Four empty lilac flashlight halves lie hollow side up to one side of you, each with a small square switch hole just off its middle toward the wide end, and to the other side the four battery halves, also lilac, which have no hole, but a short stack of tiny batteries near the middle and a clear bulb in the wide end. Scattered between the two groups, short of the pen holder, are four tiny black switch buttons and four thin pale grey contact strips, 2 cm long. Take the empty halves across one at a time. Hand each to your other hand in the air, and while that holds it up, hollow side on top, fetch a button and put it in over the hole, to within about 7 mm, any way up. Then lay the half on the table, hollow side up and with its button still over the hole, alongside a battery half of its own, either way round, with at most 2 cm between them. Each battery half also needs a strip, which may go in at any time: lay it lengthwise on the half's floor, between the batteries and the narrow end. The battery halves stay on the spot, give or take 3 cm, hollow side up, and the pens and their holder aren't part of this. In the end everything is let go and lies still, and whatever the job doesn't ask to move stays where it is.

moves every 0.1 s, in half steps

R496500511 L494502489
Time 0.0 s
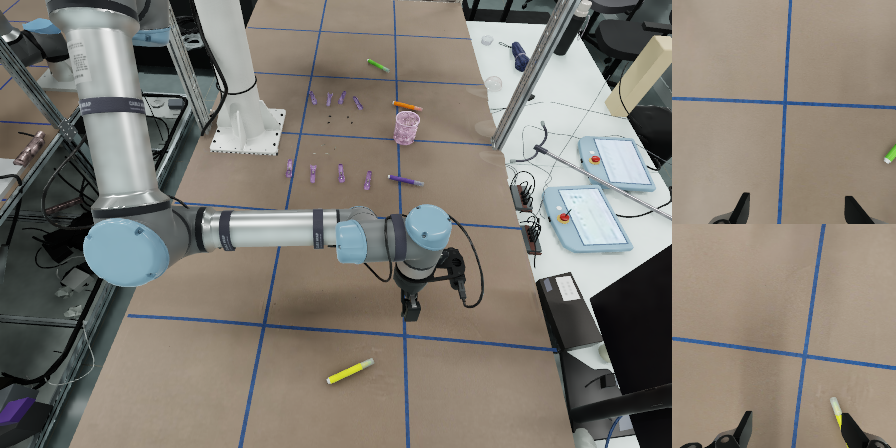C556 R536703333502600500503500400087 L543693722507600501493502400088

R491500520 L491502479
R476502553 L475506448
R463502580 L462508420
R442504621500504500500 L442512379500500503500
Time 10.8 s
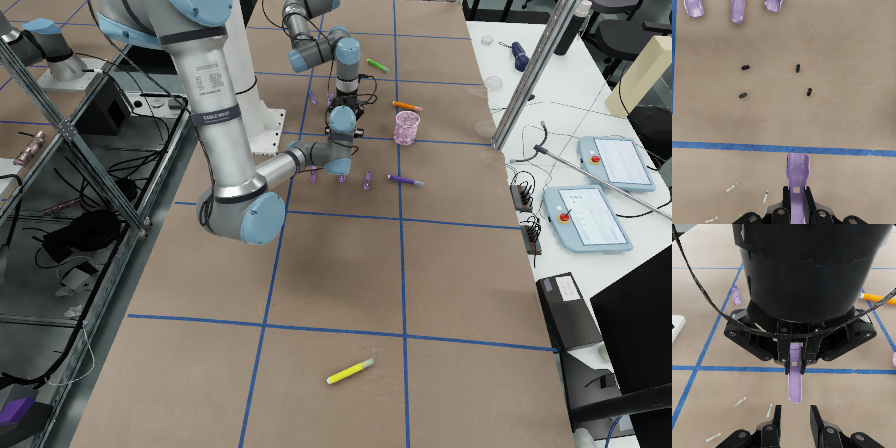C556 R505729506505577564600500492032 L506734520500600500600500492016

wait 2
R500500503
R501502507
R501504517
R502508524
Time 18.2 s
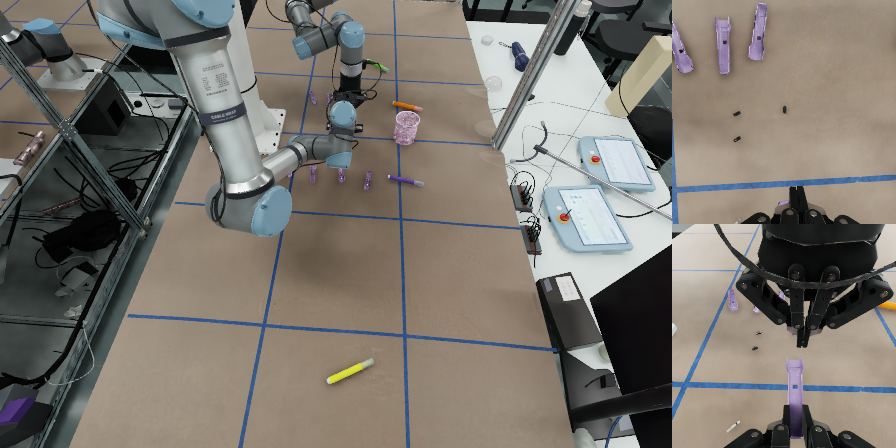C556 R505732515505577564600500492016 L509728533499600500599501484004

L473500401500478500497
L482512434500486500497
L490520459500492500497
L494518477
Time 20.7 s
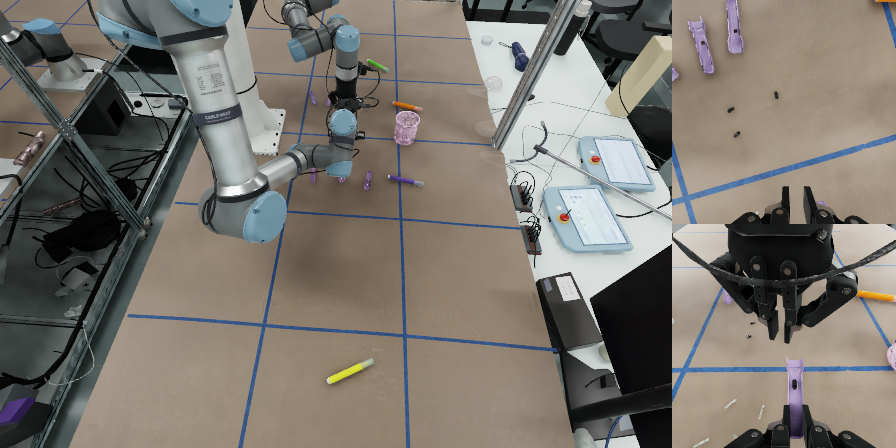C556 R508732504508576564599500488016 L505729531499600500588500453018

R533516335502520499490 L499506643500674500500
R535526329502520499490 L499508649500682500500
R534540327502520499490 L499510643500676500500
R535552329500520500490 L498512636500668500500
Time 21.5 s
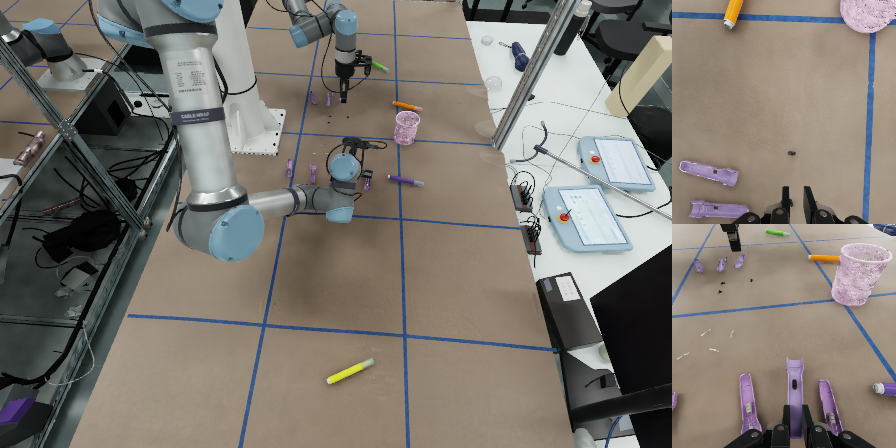C556 R515741469517576563596500474016 L504730558499600500490500400018

R506516464 L502504522500522500500
R503508479 L502502512500510500500
R502504490 L502502509
R502502493 L502502506
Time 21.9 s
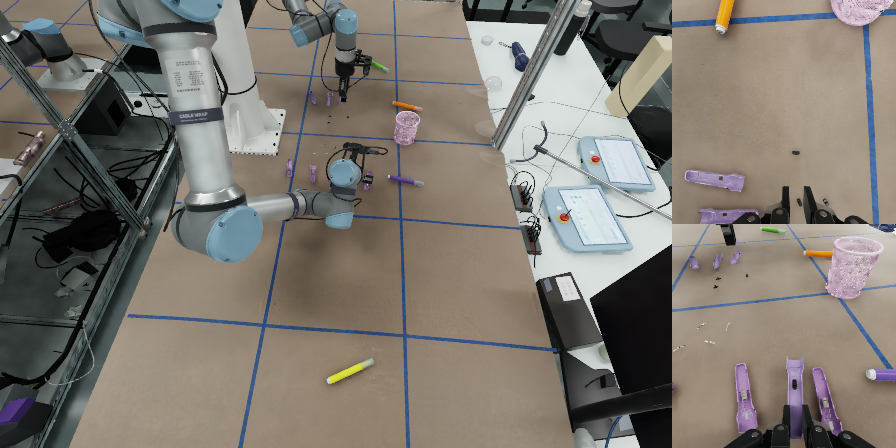C556 R516742466518576562596500472016 L504730559499600500483500401018

R502502496 L501502504
hold
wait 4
R500504500
R500510497
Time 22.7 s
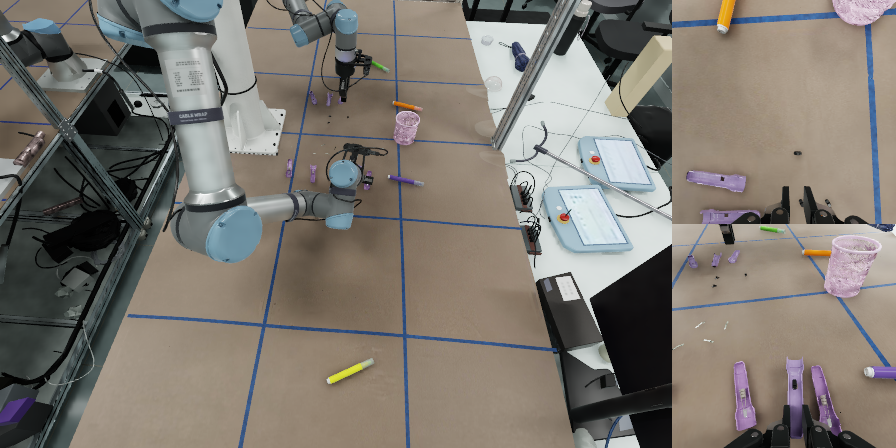C556 R516743465519576562596500472016 L505731560499600500483500401018

R500518497500498500490
R502524499
R500528500
R498530501
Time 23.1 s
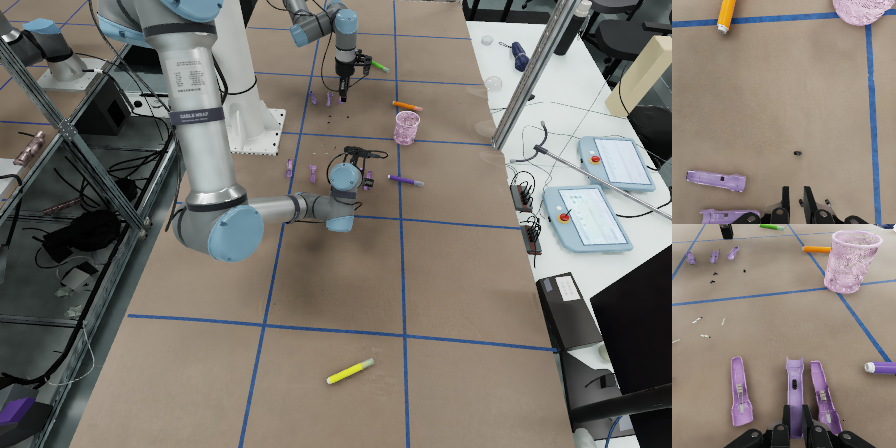C556 R516745464518576562596500472016 L505731560499600500483500401018

R498524501
R498520504
R498512504498498501514
R499508506498498501505
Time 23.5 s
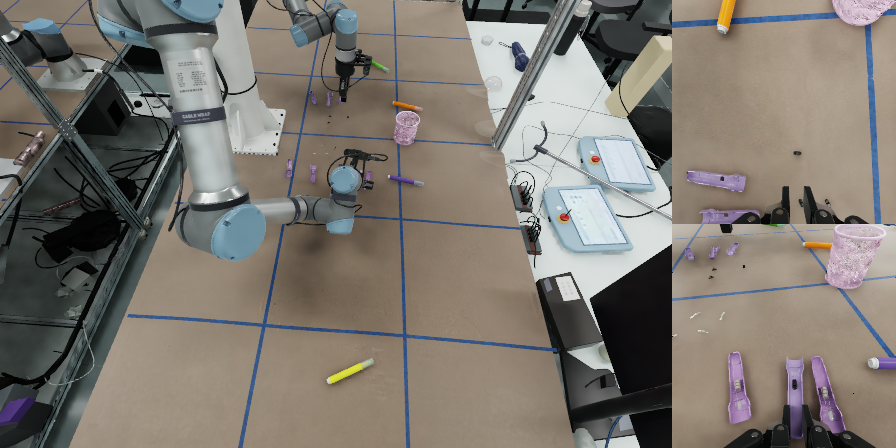C556 R516747464518576562596500472016 L505731560499600500483500401018

R499504506498498501505
R498502504500500500505
R498494504 L501500504500506500510
R498484504 L501500507500512500510
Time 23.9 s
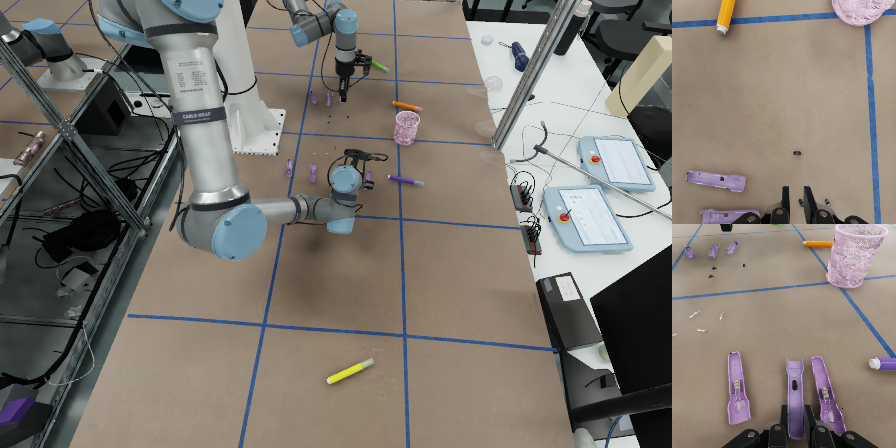C556 R516748464518576562596500472020 L505731560499600500483500402018

R498468504 L500500526500540500510
R497454503 L500500544500566500510
R496452508497500503500 L499502571500606500500
R495454512494500502500 L499502589500638500500
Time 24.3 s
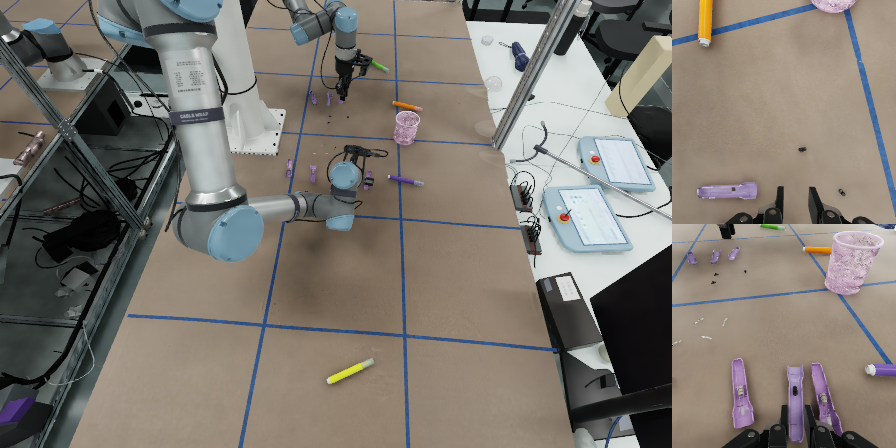C556 R516743465518576562596500472020 L504731564499600500458500409028

R482466541482500507494 L499512605500662500500
R468478568471500509494 L498522613500676500500
R447490609455502514494 L497536616500680500500
R431498643440502518490 L497550619500680500500
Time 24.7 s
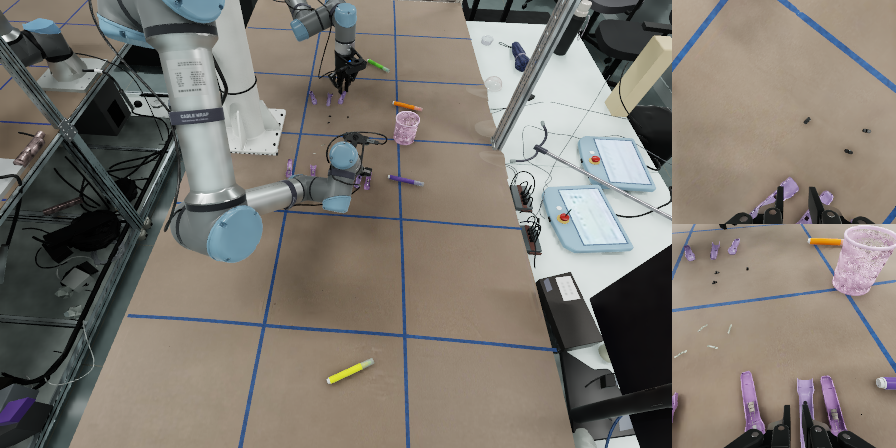C556 R513741472516584553596500472015 L504733576500600501410500455028

R419502668430504522500 L497552606500660500500
R410504680423504522500 L498552592498640501500
R409504676423502522500 L499540568498602501500
R411504669425502523500 L500528547500568500500
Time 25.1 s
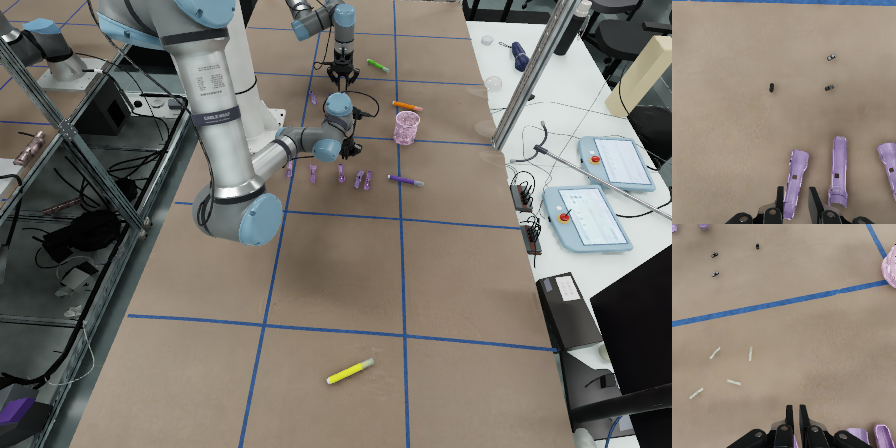C556 R504742493508597525595500470010 L503739587500600500401500513028

R424502638440502518500 L500518528500538500500
R438500611453500515500 L501510517500520500500
R458498571469500510500 L500506510500510500500
R473498543481500505500 L502504506
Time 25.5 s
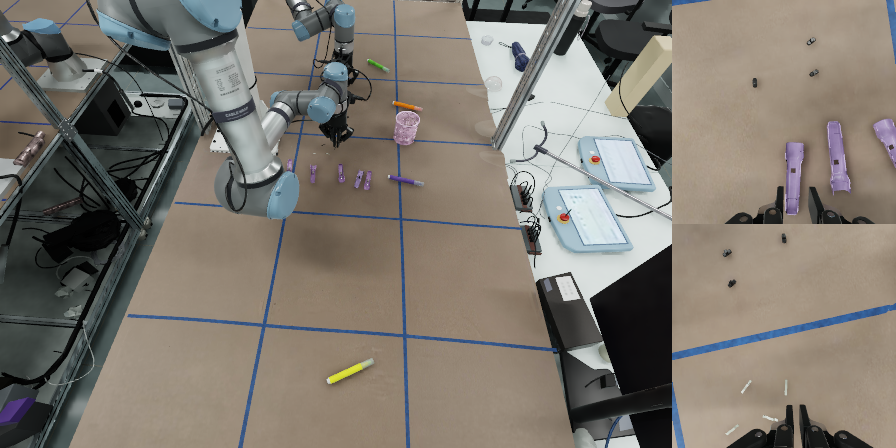C556 R497743507501600503595500469010 L503740589500600500403500525028

R485498523490500503500 L501502504
R492500512 L501502504
R495500507
R497500505
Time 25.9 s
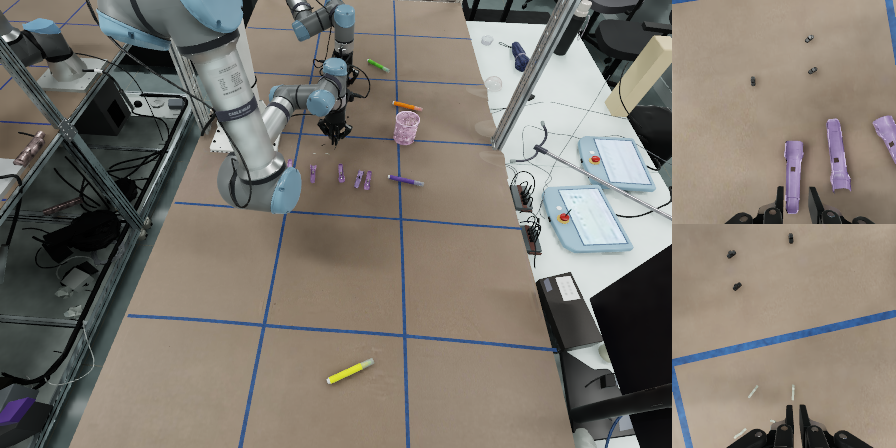C556 R496742509500600500595500469010 L503741590500600500404500526028

R497500503
hold
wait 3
R503506503 L499506493
R504514507500502500500 L500514490
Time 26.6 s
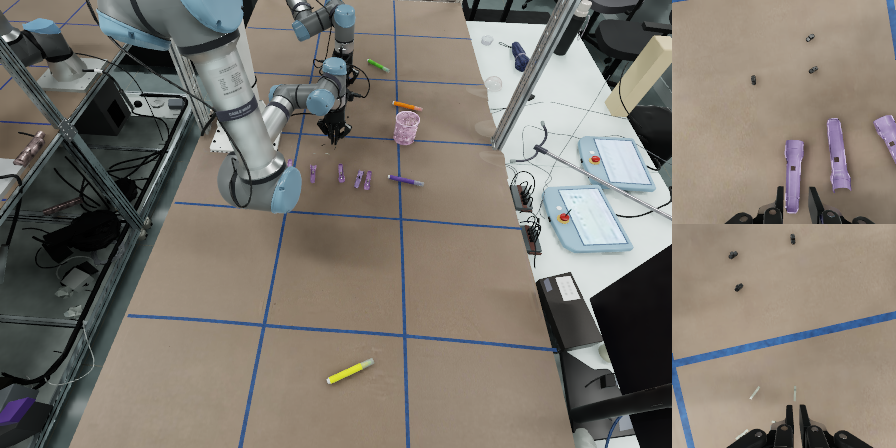C556 R495743510500600500595500469010 L504741590500600500403500526028

R505528509 L499530486
R505538512 L497542484
R505540509 L497548487
R502540506 L497548490
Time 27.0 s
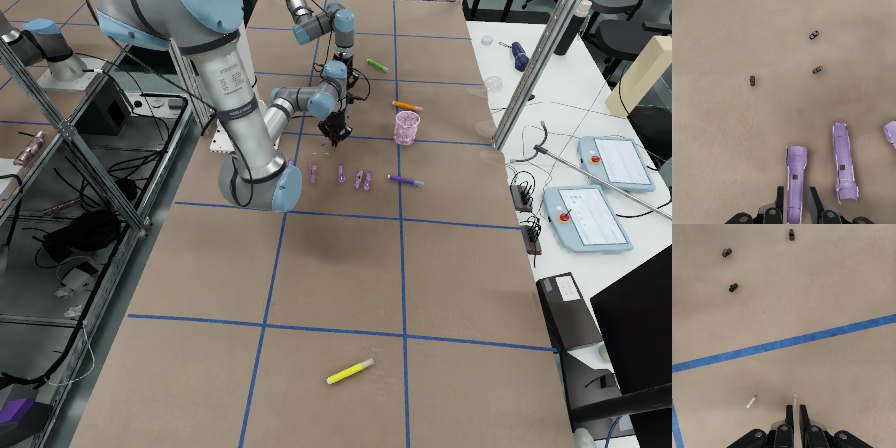C556 R496746511500600500595500468010 L504745589500600501403500526028

R503532503 L496540493
R501526502 L498532494
R501518502 L496522495
R501512502 L497516497
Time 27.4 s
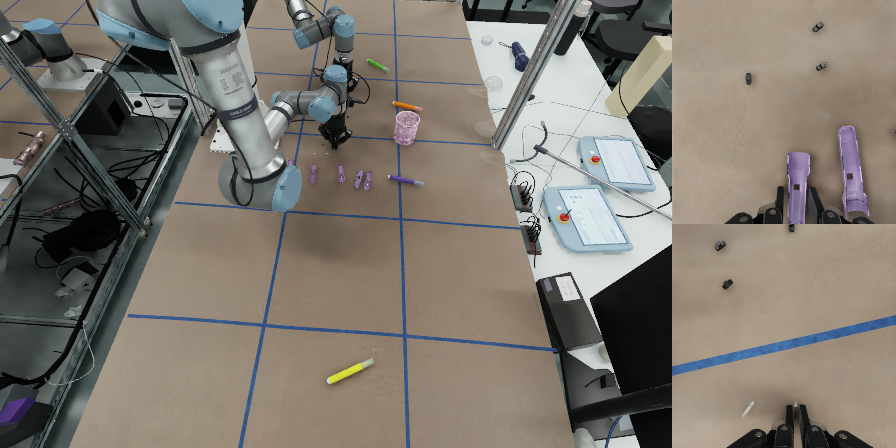C556 R496750511500600500595500468010 L504749589500600501403500526028

R501506502 L497510497500500500473
R501504502 L497506497500500500473
R500502503500502500490 L498502494500500500473
R500502503500502500490 L498502494
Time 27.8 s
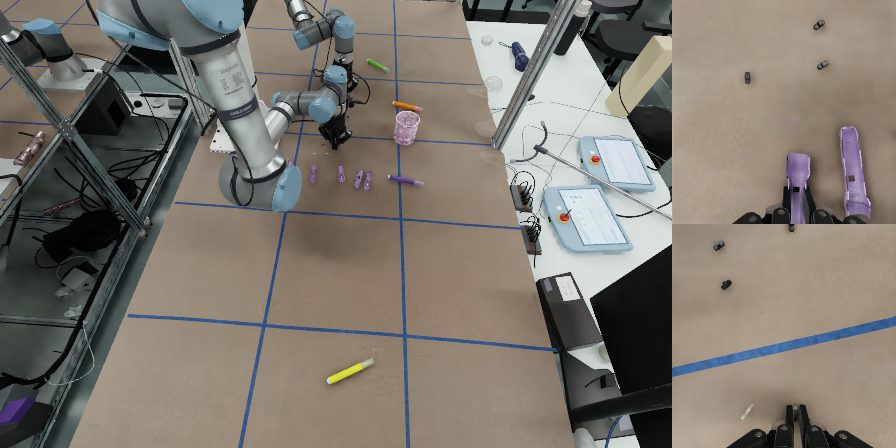C556 R496750511500600500595500468010 L503750588500600501403500525016

R501502502500502500490 L498492494499502498485
R501502502 L497484497500502500485
R500492500 L497458497500500500485
R500484500 L497434497
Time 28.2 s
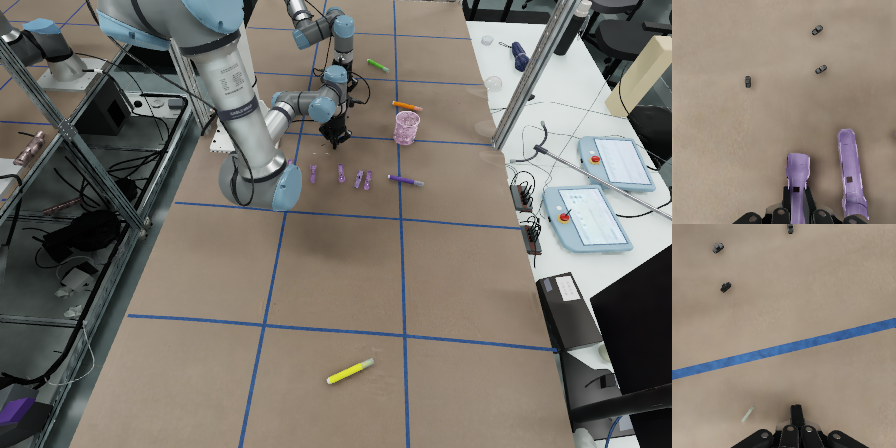C556 R496750512500600500595500467001 L503748588500600500403500526016

R500466497 L500416490500484500490
R502448499 L502404480500468500490
R513442484502498499499 L501418457500430500490
R526442468502496499499 L502432436499398498490
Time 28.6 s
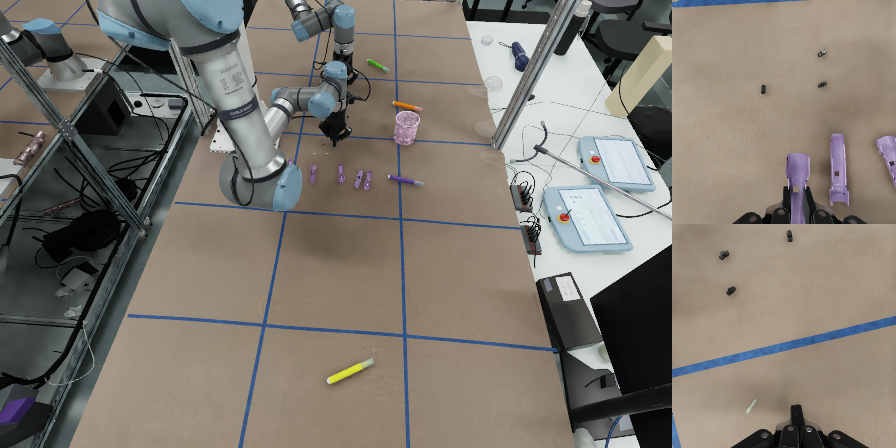C556 R496746511500600500595500467001 L503738585500600501401500512016

R550456432500492500499 L502454415499364498490
R573470400500490500499 L501472401500340500490
R595482370500486500499 L500484391500326500490
R613488347500484500499 L499494386500318500490
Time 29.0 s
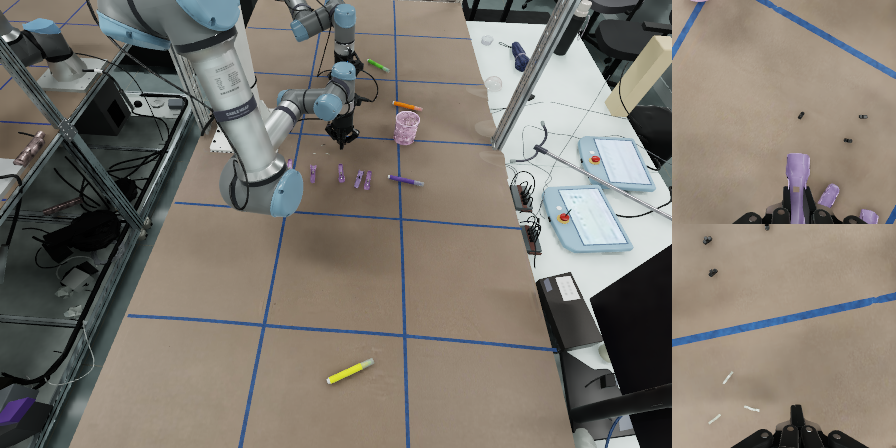C556 R504742501500600500596500471001 L504734575500600500412500453016

R621492335500482500499 L498498382500312500490
R626494329500482500499 L499498379500306500490
R615496340500484500499 L498498375500300500490
R603496358500486500499 L500500371500294500490
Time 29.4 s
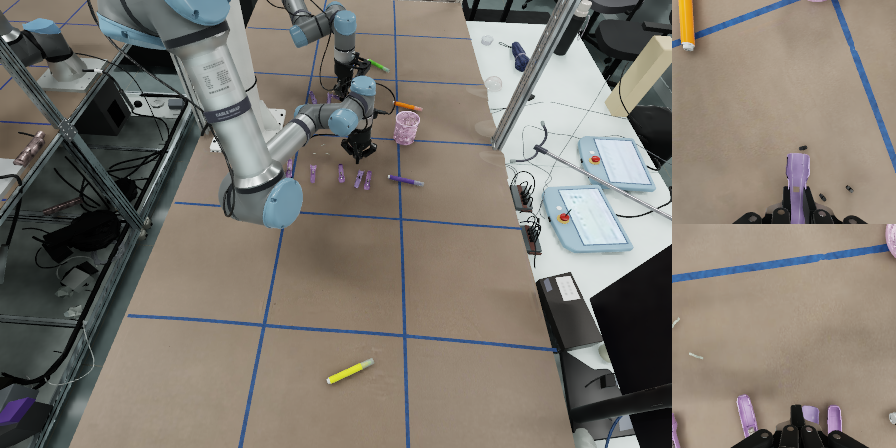C556 R518742481500600500598500478001 L504734562500600500463500407016

R577496392500490500499 L499500366500288500490
R554496424500492500499 L499500364500282500490
R534498454 L499498361500276500490
R520498473 L498498356500270500490
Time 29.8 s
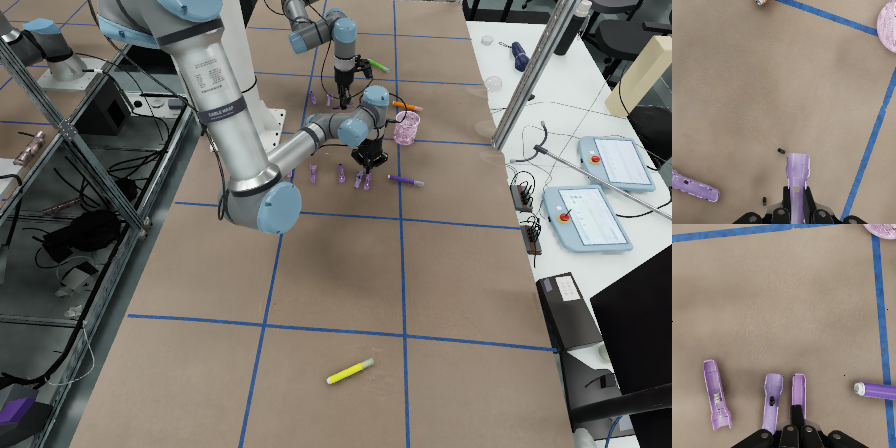C556 R526741471500600500598500482001 L504734550500600500531500405016

R510498487 L498498359500274500490
R505498493 L499498361500278500490
R502498496 L497498378500306500490
R502498496 L499498395500332500490
